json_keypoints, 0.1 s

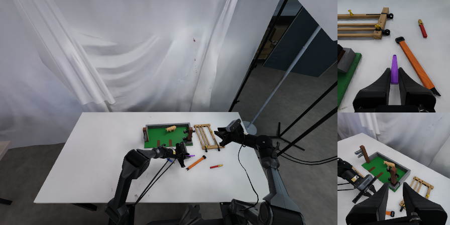R 329 -224 325, 65 57 -50, 66 -75 1, 24. L 322 -86 41, 15 -79 -60, -99 -17 -2, 13. Camera -99 50 967, 66 -1 -75, -2 -100 -1
{"right": {"points": [250.2, -293.0, 384.0, 313.9, -207.6, 324.4, 343.3, -240.9, 324.7]}, "left": {"points": [304.7, 8.7, 113.5, 305.9, -88.3, 41.0, 338.8, -82.8, 41.8]}}

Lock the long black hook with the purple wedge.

{"right": {"points": [250.3, -292.9, 384.0, 313.7, -207.4, 324.3, 343.5, -241.1, 324.6]}, "left": {"points": [313.6, -24.4, 128.4, 342.0, -110.9, 49.7, 360.6, -103.7, 51.0]}}
